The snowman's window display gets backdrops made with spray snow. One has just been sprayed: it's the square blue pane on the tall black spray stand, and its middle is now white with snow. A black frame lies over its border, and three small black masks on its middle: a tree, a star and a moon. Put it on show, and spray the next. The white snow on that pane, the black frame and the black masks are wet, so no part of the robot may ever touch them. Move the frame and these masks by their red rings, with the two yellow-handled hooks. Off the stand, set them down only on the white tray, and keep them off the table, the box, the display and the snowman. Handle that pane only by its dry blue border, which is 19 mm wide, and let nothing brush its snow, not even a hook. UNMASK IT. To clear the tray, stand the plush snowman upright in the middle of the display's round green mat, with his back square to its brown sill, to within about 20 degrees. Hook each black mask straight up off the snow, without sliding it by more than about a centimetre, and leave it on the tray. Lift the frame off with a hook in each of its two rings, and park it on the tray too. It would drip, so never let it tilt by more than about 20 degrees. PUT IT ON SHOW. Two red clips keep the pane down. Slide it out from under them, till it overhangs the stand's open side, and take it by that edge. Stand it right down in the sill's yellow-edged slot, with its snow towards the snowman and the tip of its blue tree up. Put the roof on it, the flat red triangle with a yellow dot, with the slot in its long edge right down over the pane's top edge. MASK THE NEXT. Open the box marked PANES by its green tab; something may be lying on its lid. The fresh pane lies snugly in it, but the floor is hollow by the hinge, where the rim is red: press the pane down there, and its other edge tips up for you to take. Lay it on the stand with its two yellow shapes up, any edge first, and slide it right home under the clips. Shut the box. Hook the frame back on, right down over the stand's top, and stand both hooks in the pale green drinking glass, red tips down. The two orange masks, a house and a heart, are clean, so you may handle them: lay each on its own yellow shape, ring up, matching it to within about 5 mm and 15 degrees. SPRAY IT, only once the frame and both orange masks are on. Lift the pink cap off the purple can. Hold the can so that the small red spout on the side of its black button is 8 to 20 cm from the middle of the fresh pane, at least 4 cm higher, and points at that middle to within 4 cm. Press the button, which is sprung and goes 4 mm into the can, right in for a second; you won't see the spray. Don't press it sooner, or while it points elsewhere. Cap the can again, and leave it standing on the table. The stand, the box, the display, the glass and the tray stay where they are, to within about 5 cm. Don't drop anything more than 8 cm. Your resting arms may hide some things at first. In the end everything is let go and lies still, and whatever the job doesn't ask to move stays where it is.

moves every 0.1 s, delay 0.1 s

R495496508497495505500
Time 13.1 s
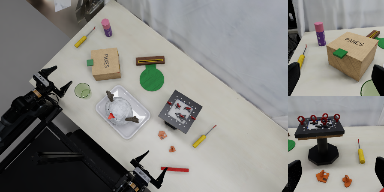C576 R515768247565525572575496434100 L405770346563526573574509433100

R490492517494490511500
R485485527492487514500
R483480532492486514500
R482482535491487513500
